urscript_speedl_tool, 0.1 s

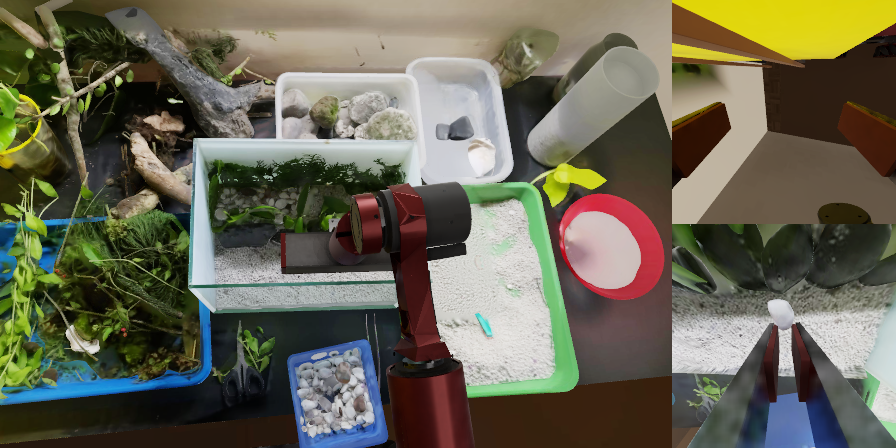R 68 704 171, 0 99 11, 100 0 5, 10. L -542 387 -122, -3 96 29, 9 29 -95, 92. Camera 780, 9 94 32, 99 -10 0

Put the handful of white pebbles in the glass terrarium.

speedl(in_tool([-0.018, -0.005, 0.022, 0.00, 0.00, 0.00]), a=5) # right
rq_move(245) # right
speedl(in_tool([0.000, 0.000, 0.000, 0.00, 0.00, 0.00]), a=5) # left
rq_move(1) # left
